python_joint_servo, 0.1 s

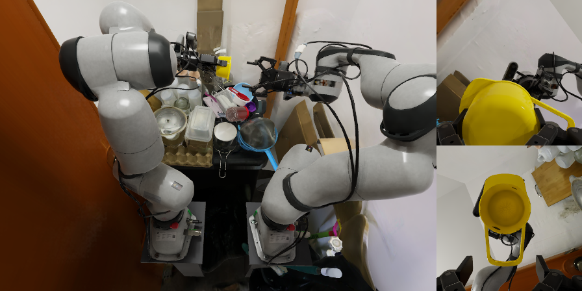R joints 59 -38 -77 -147 63 105 -16, 423 -80 442, 12 99 12, -40 16 -90, 83. L joints -28 3 36 -126 -76 85 81, 492 -9 427, -7 -99 -14, -67 -6 74, 82. Camera -309 -5 959, 60 3 -80, 2 -100 -2
right.servo_j([1.024, -0.658, -1.349, -2.563, 1.098, 1.826, -0.281])
right.gripper.move(0.083)
left.servo_j([-0.480, 0.052, 0.622, -2.194, -1.333, 1.479, 1.417])
left.gripper.move(0.082)

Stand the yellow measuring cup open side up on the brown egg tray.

right.servo_j([1.029, -0.655, -1.347, -2.557, 1.112, 1.824, -0.269])
right.gripper.move(0.082)
left.servo_j([-0.481, 0.062, 0.621, -2.187, -1.334, 1.475, 1.408])
left.gripper.move(0.043)
